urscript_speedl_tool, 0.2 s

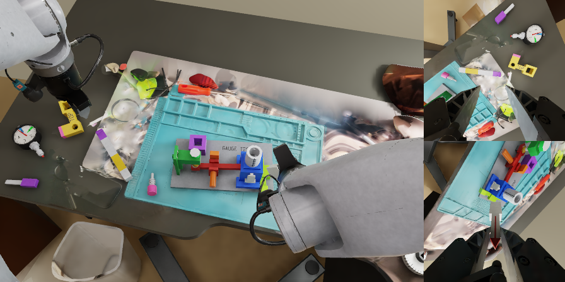R 159 615 263, 11 81 58, -45 -48 76, 16. L -291 621 423, 0 100 -1, -68 1 74, 46. Camera 790, 0 88 48, 100 0 0

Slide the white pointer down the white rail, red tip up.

speedl(in_tool([0.047, 0.020, -0.037, 0.04, 0.09, -0.72]), a=5) # right
rq_move(255) # right
speedl(in_tool([0.000, 0.000, 0.000, 0.00, 0.00, 0.00]), a=5) # left
rq_move(112) # left
